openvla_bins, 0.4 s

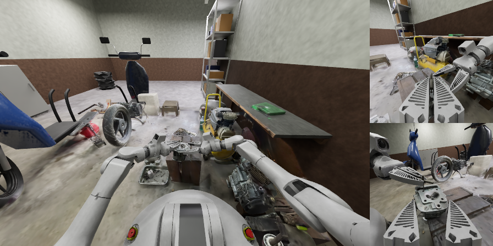R 17 183 752, -88 19 44, 35 -37 86, 103. L -46 139 714, 62 -4 78, 74 36 -57, 12. Base. Camera 663, 0 -84 -54

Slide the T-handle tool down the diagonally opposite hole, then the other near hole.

128 128 128 128 128 128 206 128 120 125 130 129 128 0 128 128 128
